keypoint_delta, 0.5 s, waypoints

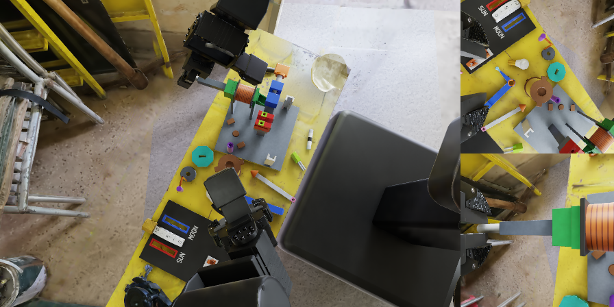R -109 757 353, -37 92 13, -31 1 -95, 12. L 12 675 8, -12 95 28, 89 -2 45, 46. Camera 913, 0 98 20, 100 0 0

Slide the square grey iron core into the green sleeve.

R537502487498500493500499502 L500500500504500501496500497
